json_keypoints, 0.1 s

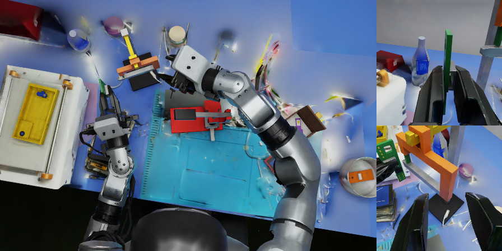R 376 59 197, 36 83 -43, 92 -40 -1, 35. L 332 196 146, 96 26 9, 26 -97 1, 9. Camera 159 8 873, 14 0 -99, 4 -100 1
{"right": {"points": [333.4, -40.0, 249.1, 350.7, 70.4, 197.4, 401.4, 48.3, 196.8]}, "left": {"points": [216.6, 165.4, 135.1, 335.8, 181.9, 146.5, 328.3, 210.3, 146.1]}}

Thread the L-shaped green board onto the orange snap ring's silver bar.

{"right": {"points": [333.3, -39.7, 249.1, 350.4, 70.8, 197.4, 401.3, 48.6, 196.8]}, "left": {"points": [218.9, 159.8, 131.9, 336.8, 182.2, 142.6, 331.4, 201.5, 142.6]}}
